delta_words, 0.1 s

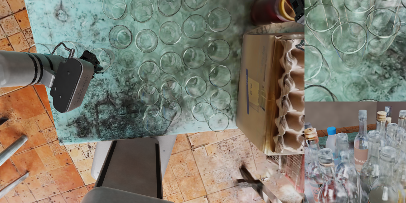R 313 446 83, 9 58 81, 99 3 -13, 64. L -144 568 -72, 36 93 -12, -44 5 -90, 5. Camera 689, 0 96 -27, 100 0 0

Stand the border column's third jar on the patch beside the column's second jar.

L left 13 down 8 away 18 tipaway 0 close 5
